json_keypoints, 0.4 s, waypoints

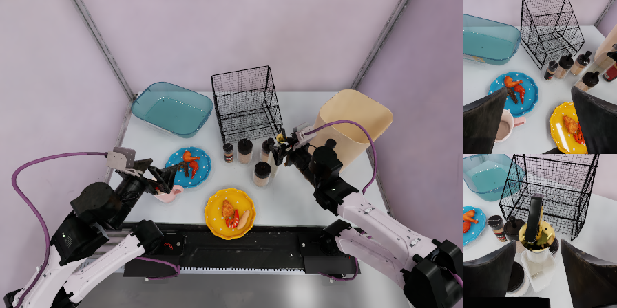R 293 -133 221, 87 49 -10, 49 -87 0, 60. L 167 224 310, 93 -36 -10, -34 -92 19, 86. Camera -124 8 849, 51 3 -86, 1 -100 -3
{"right": {"points": [189.2, -191.6, 233.1, 273.4, -98.0, 220.8, 312.8, -167.6, 221.1]}, "left": {"points": [55.6, 266.8, 322.3, 149.2, 175.2, 320.2, 184.7, 272.6, 300.2]}}

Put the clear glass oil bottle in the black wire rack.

{"right": {"points": [189.3, -191.5, 232.8, 288.4, -124.1, 220.4, 298.2, -141.5, 220.5]}}
